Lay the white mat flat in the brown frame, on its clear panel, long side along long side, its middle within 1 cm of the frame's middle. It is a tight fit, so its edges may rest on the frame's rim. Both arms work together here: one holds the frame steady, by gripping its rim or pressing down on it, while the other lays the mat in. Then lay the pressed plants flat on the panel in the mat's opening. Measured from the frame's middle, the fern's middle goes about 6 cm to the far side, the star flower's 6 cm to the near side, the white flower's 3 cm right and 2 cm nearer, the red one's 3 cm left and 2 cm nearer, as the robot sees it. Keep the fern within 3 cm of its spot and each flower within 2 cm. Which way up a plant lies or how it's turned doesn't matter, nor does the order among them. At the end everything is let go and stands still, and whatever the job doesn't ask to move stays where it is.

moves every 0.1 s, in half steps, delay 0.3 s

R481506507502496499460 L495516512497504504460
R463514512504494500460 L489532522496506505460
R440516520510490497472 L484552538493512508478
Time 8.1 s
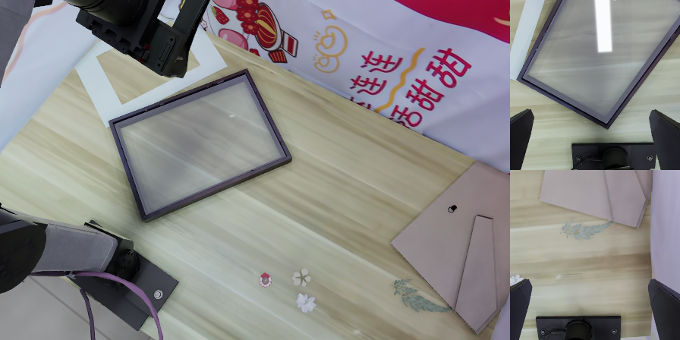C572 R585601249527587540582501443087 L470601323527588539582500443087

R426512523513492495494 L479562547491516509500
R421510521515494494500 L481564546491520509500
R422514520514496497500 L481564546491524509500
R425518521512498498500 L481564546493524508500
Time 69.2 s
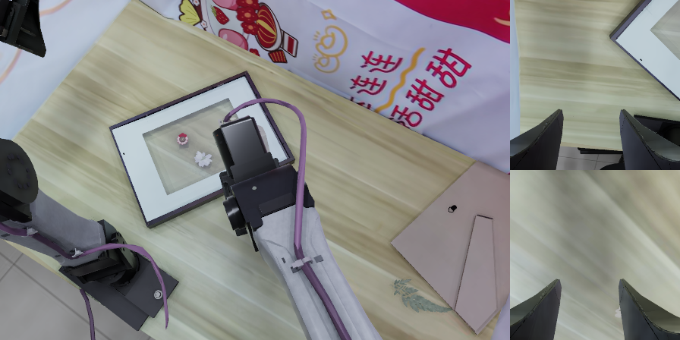C572 R506656277495596527596498526043 L421610334515593533592499460042

R548498437497494504500
R556498426496494502500
R541496445497494504500
R529514456497492504500
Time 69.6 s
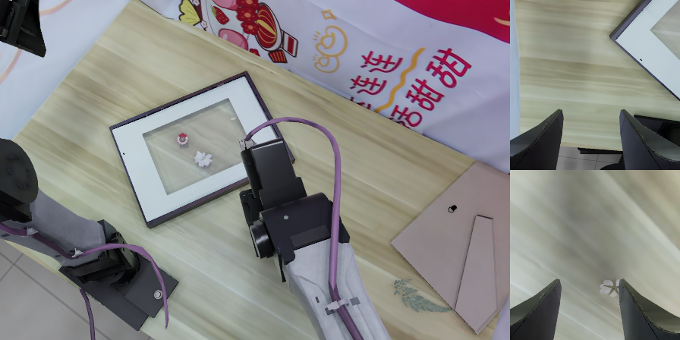C572 R514655269495596526597498526043 L421610334515593533592499460042

R523532461497492504500
R523540461497492504500
R517532468500494504500
R516524474500494504500
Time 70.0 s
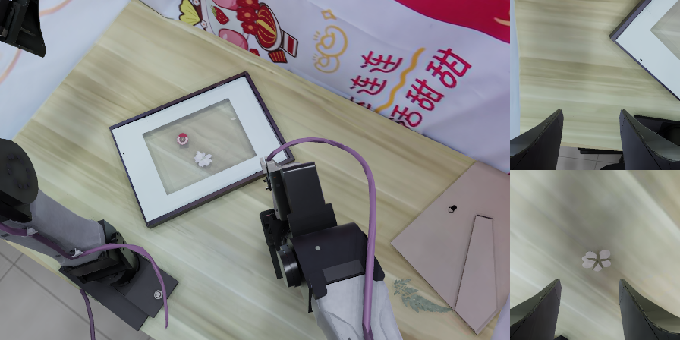C572 R520657262496597525597498526043 L421610334515593533592499460042

R510514479500494504500
R504514487500494504500
R500516491503494505500
R502518490502496504500
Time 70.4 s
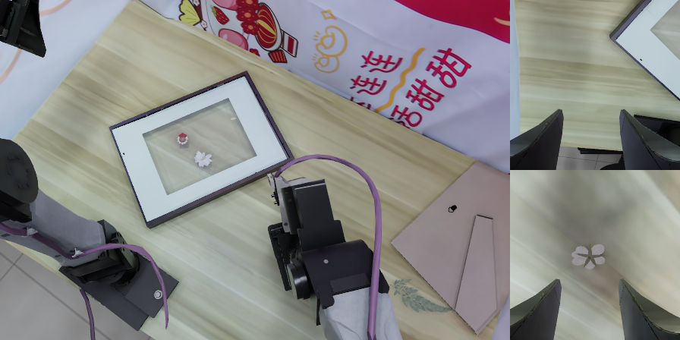C572 R523661259496597523596498527043 L421610334515593533592499460042

R503520487
R501522488
R501520488
R502516486
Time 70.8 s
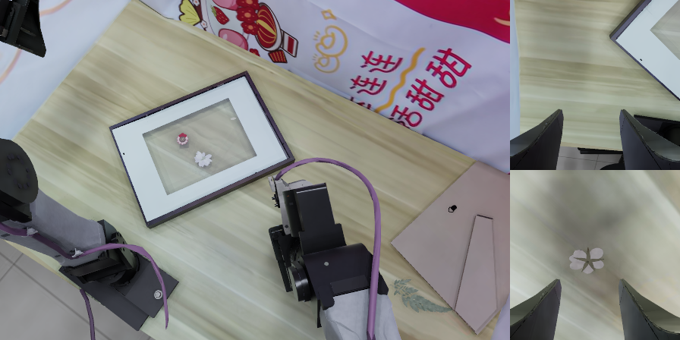C572 R523663259495597525596498527043 L421610334515593533592499460042

R503514487
R503512487
R501512488
R503510487
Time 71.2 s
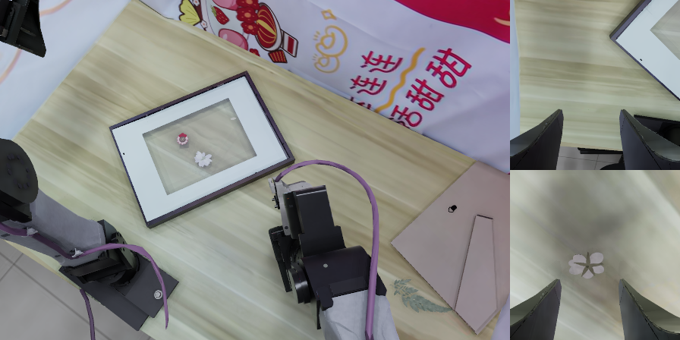C572 R523664259495597525596498527043 L421610334515593533592499460042

R503510487
R502508490
R500502496
hold
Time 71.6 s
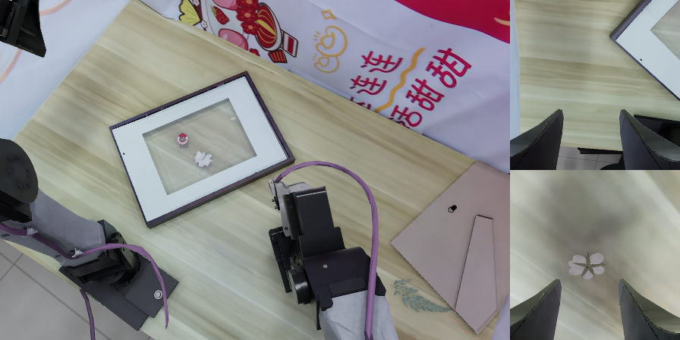C572 R523665258495597524596498528043 L421610334515593533592499460042

hold
hold
hold
hold
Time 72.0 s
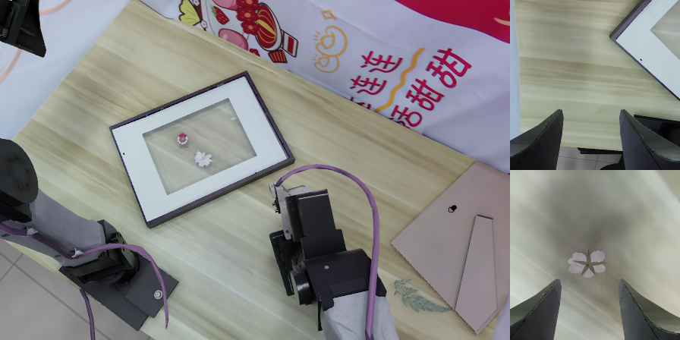C572 R523666257494597523596499529043 L421610334515593533592499460042

hold
hold
hold
R498512496500500500507
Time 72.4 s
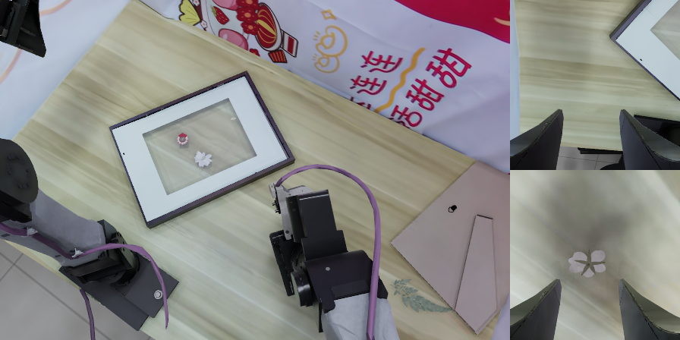C572 R523666258493597524596499529043 L421610334515593533592499460042

R496522493501500502507
R496528488498500501505
R497526490
R497522495
R497522495
R496524493
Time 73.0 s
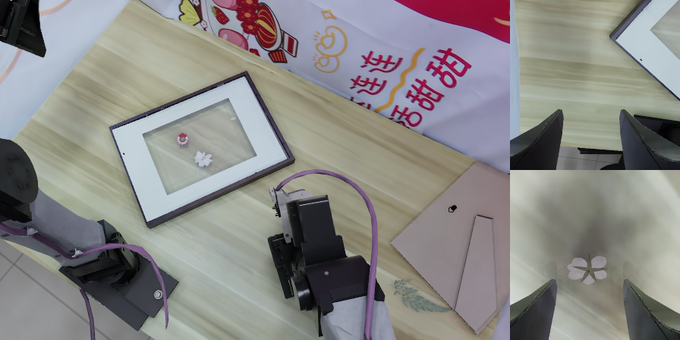C572 R523669257493596525596499529049 L421610334515593533592499460042

R496526493
R496528493493500499500
R498524492493500499500
R498518492493500499500
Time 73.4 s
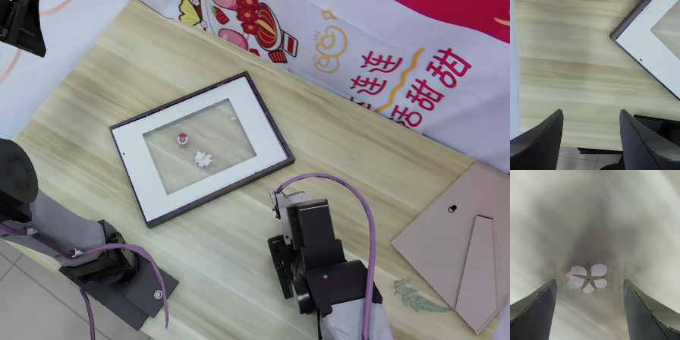C572 R523671257493596527596499529049 L421610334515593533592499460042

R496514493
R497512495
R497512495
R496512493
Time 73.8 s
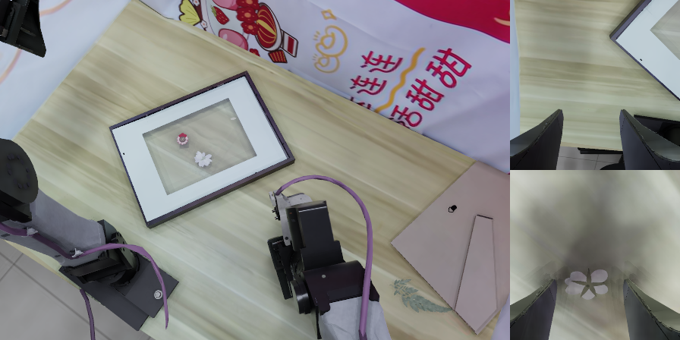C572 R523673257493596527596499529049 L421610334515593533592499460042

R497508495
R498508496
R498508496
R498508496
R498508496
R498508496
R498508496
R498508496
R498508496
R498508496
R500508496497502499460
R498508496497502499460
R499508494496502500468
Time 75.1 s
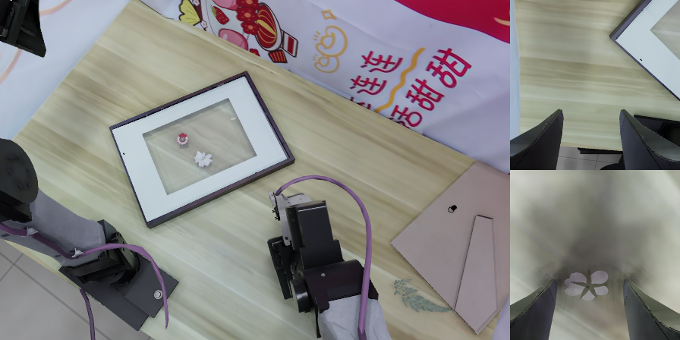C572 R523673257493596526596499529049 L421610334515593533592499460042

R501508493496502500469
R499508494496502500469
R499508494496502500470
R499508494
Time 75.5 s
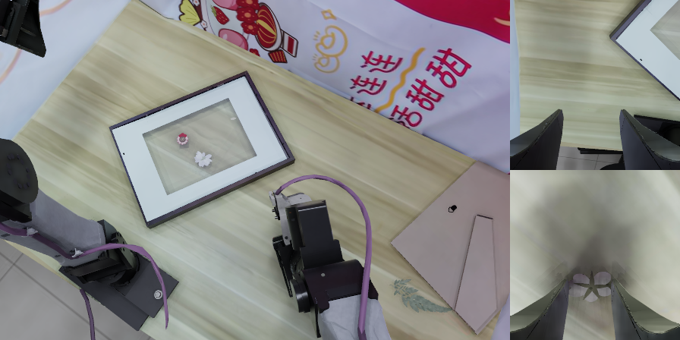C572 R523673257493596526596499529031 L421610334515593533592499460042

R502508495
R502508495
R499508494
R499508494
R499508494
R500508496
R499508494
R500508496
R500508496
R499508494
R499508494
R499508494
R502498495
R502488495
R500474496
R498458501
R494432514
R491408530513500503490
R470402556518500504490
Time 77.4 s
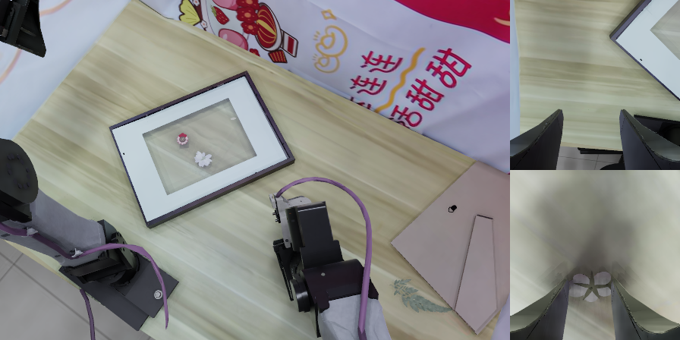C572 R524673253494598519596500529031 L421610334515593533592499460042

R454410571521500505490
R439436579520502503490
R435462574514504502490
R436474572512504501490
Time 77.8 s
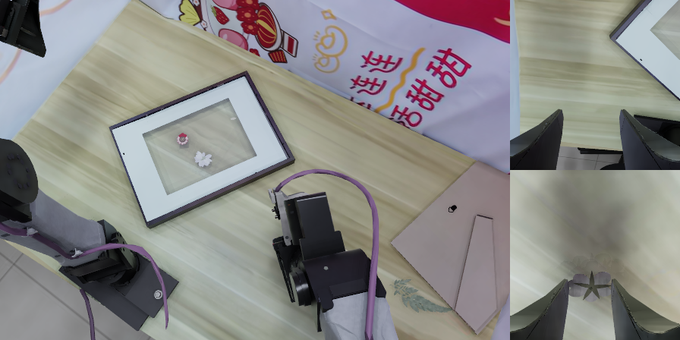C572 R520663257493598521596500530031 L421610334515593533592499460042

R437472578514506502490
R435468583517506502490
R435468583516506501490
R456470563513506500490
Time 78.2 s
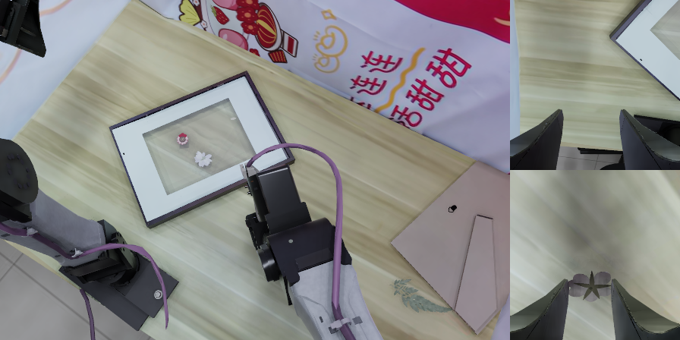C572 R510661266491597522595502531031 L421610334515593533592499460042

R456472563513506500490
R450470569516506501490
R437470578516504501490
R457472556513504500490
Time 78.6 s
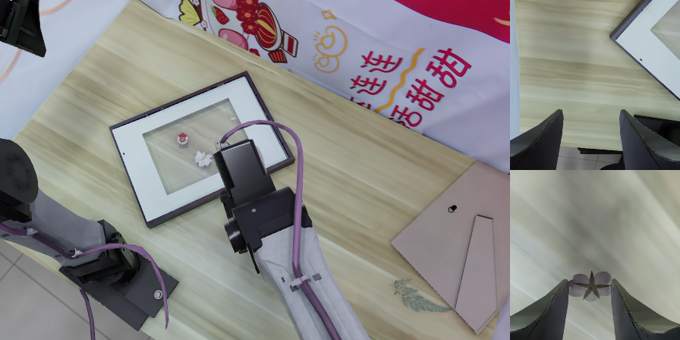C572 R501661274490596525595502530031 L421610334515593533592499460042

R457472556513504500490
R452470563513504500490
R436470576513504500490
R456472554511504499490
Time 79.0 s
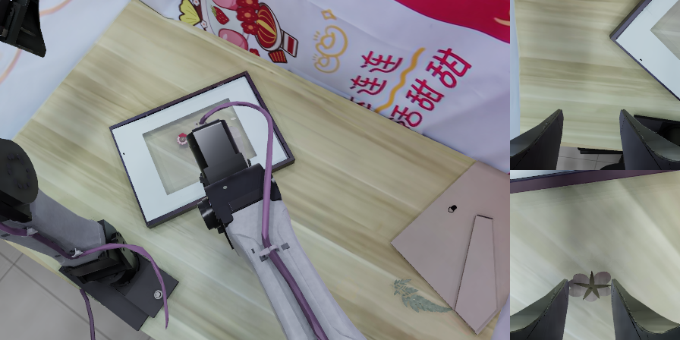C572 R493660282490596527595502530031 L421610334515593533592499460042

R457472556513504500490
R453470561513504500490
R438468575514504502490
R455474553511502499490
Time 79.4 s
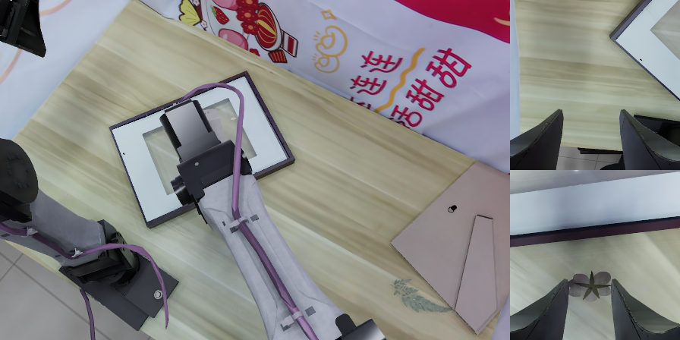C572 R485660290489595529595502530031 L421610334515593533592499460042

R456474554512504501490
R450470560513504500490
R437470573516504501490
R437484566513502500490
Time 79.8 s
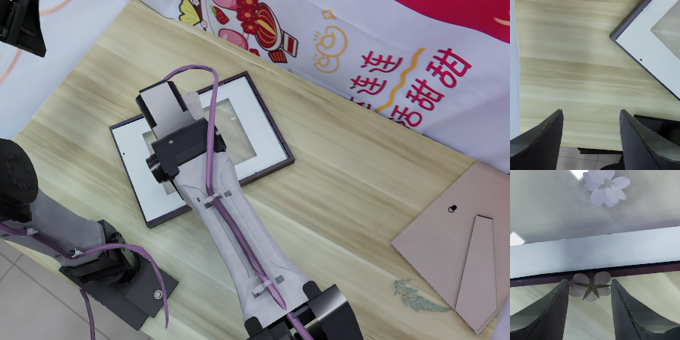C572 R476660298489595530595502530031 L421610334515593533592499460042

R445492560513504500490
R460494550512504501490
R477500534511504499490
R488502524511504499490
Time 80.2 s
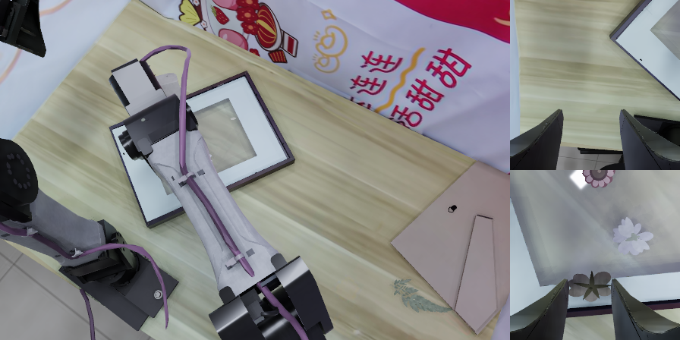C572 R466660308488594533595501530031 L421610334515593533592499460042

R492502520511504499490
R493504517509502500490
R499508507505502497490
R501512502
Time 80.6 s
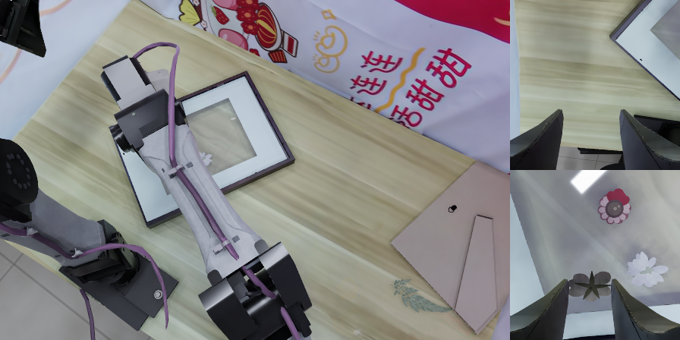C572 R463663311487593536596502529031 L421610334515593533592499460042

R502512504
R500506504504502495490
R500508504504502495490
R502512504
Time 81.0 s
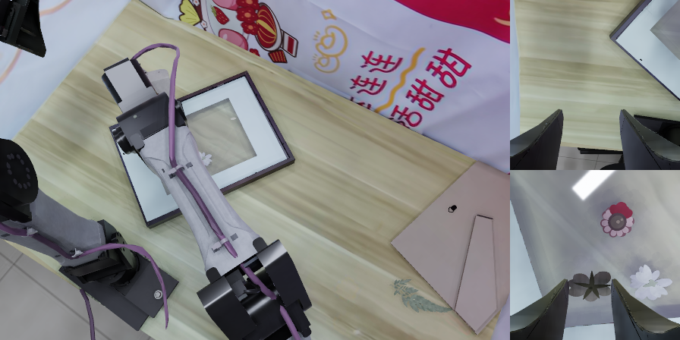C572 R463665312487592536596502529031 L421610334515593533592499460042

R504510503
R504502503
R502494504505502497490
R500494504505502497490
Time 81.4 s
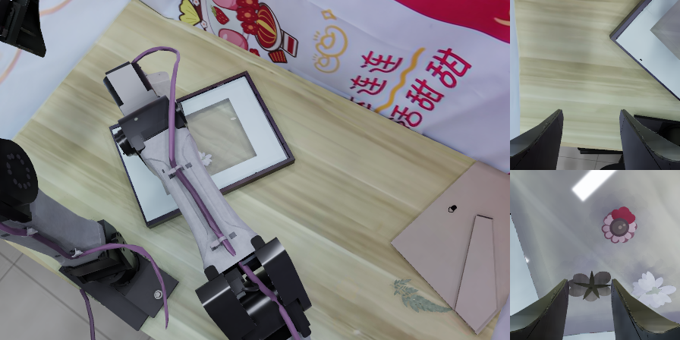C572 R463668312487592536596502529031 L421610334515593533592499460042

R502492504
R502492504
R502492504
R502492504
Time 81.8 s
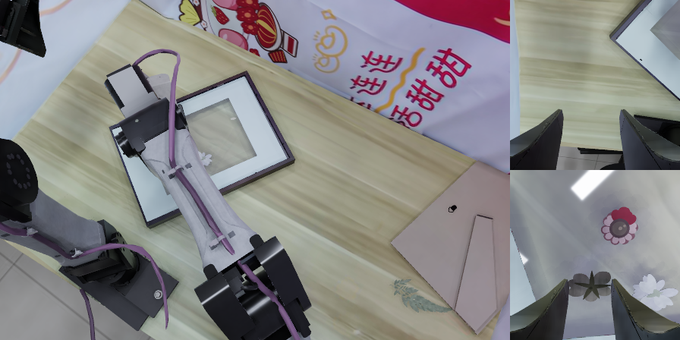C572 R462668312488592537596501529031 L421610334515593533592499460042

R502492504
R502492504
R501492502
R501492502
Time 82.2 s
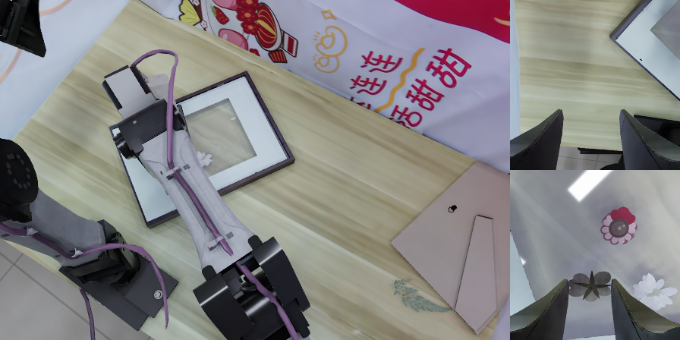C572 R462668312489592537596500529031 L421610334515593533592499460042

R501492502
R501494502500500500514
R501494502500500500510
R501494502501500502508
R498494501
R497494499
R497494499
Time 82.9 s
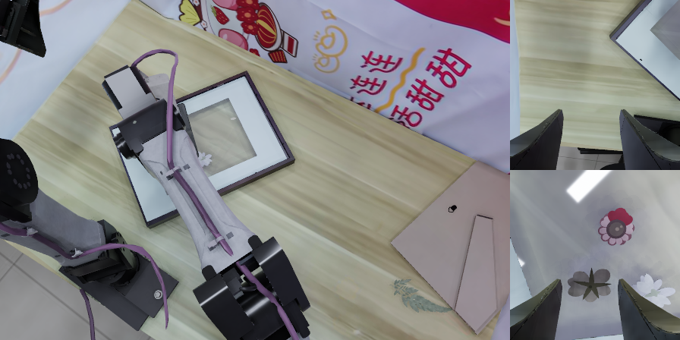C572 R463668312490592538596499528041 L421610334515593533592499460042

R498482501
R497472499
R500450496
R499428498505500504500
R519424485505496504500
R538420478508492507500
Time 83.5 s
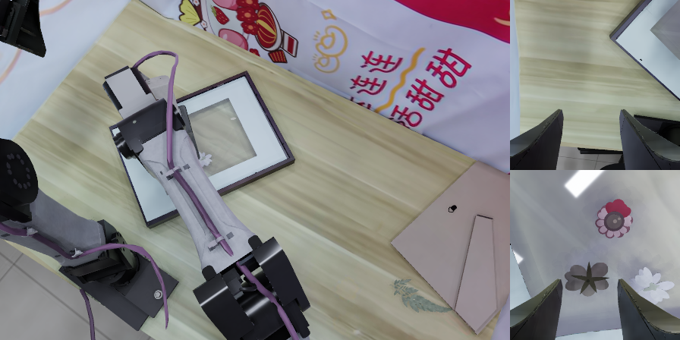C572 R464667311491593535596498528041 L421610334515593533592499460042

R532438479507490505500
R548464475502486504500
R560496469498484501500
R575510454493480499500
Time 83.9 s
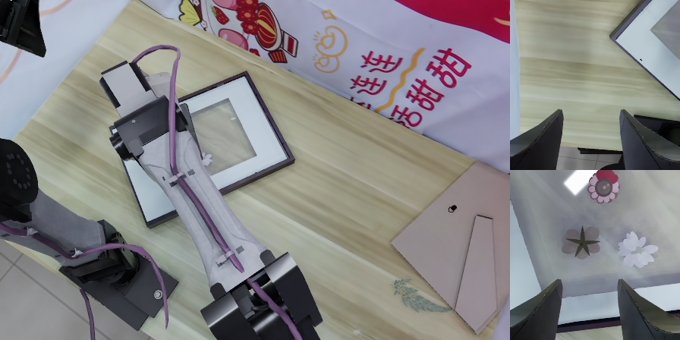C572 R468656307490592538596498529041 L421610334515593533592499460042

R550500470496484500500
R546490472498482501500
R551492467499480503500
R567496456496478502500
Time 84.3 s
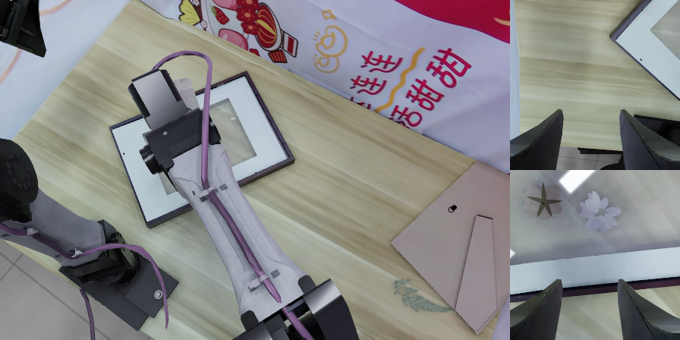C572 R479657302490593536594498533041 L421610334515593533592499460042

R549492472499482503500
R547492473499480503500
R551498467499478503500
R566500457496476502500
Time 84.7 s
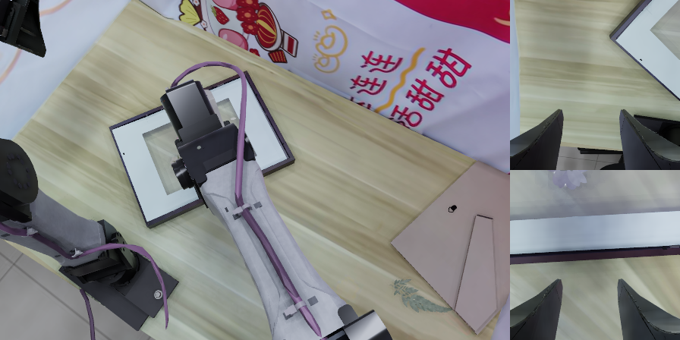C572 R489656296488593535592497539041 L421610334515593533592499460042

R546498472499482503500
R544496473500480504500
R550500465499478503500
R566502457496476502500
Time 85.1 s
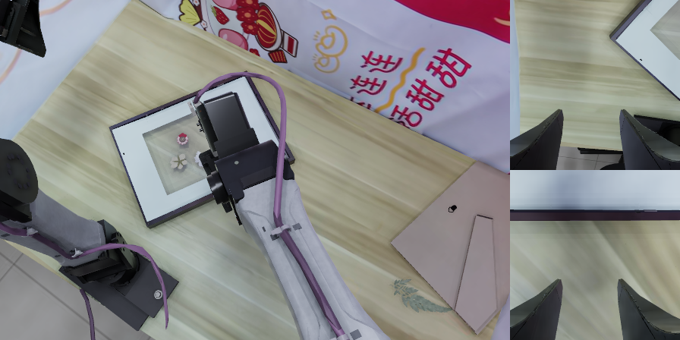C572 R499655290487593533590497544041 L421610334515593533592499460042

R543498473499480503500
R542500472500478504500
R549504464497476504500
R565504455497476504500
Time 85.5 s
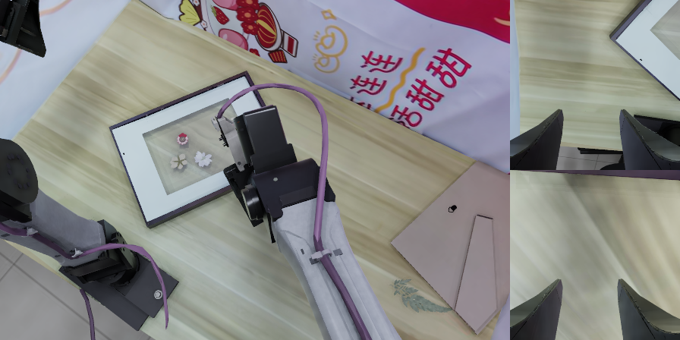C572 R509654285485594532587497550041 L421610334515593533592499460042

R542500472497480504500
R542500467497478504500
R548504462496476505500
R565506451495476503500
